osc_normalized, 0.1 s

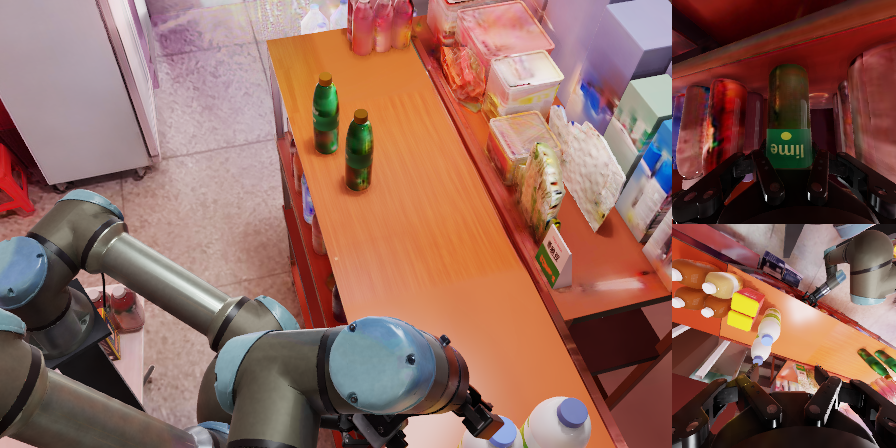R 381 -365 805, 49 2 -87, 0 100 2, 88. L 472 -195 119, 72 -66 -22, 68 74 0, 64. Camera 79 -512 1539, 37 47 -80, 79 -62 0

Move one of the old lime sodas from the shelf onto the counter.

[0.000, 0.000, 0.000, 0.000, 0.000, 0.000, -1.00, -0.004, 0.009, 0.061, 0.000, 0.000, 0.000, 0.45]
